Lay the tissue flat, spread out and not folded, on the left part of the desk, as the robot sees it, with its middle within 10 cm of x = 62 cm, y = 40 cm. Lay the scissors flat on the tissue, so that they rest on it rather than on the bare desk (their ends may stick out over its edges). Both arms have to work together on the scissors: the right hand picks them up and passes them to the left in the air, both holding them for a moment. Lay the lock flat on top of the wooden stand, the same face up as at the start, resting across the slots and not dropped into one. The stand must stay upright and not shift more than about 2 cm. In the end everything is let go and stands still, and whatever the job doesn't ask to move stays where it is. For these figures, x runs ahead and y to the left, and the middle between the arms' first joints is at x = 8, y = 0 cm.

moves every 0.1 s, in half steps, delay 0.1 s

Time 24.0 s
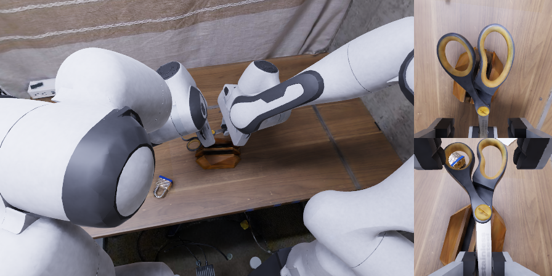C557 R520689380466594493474498597013e600568320 L505677375533594510471500596048e464559282

hold
hold
hold
hold
hold
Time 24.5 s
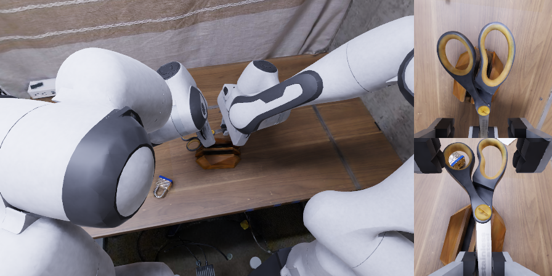C557 R520688380467594493474498597013e599568320 L505677375533594510471500596048e464559282

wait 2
L511516507502500500500
L520530511503502503500
L522534511
L522544513
L515548516
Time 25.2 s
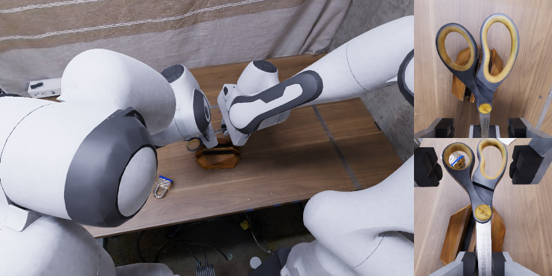C557 R520688380467594493474498597013e599568320 L508679375532594512471498596048e465560283

L509548516
L506544518
L506538520
L507534522
L507532522
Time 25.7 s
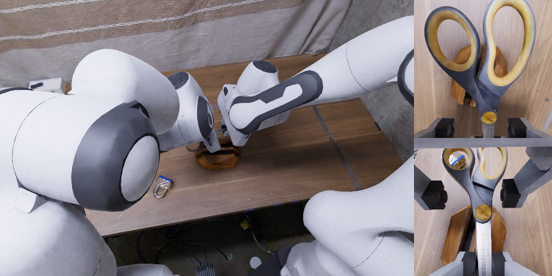C557 R520689380467594493474498597013e599568320 L509684375532594512471498596048e465561287

L507530524
L507528524
L507528524
L505524524
L505522524
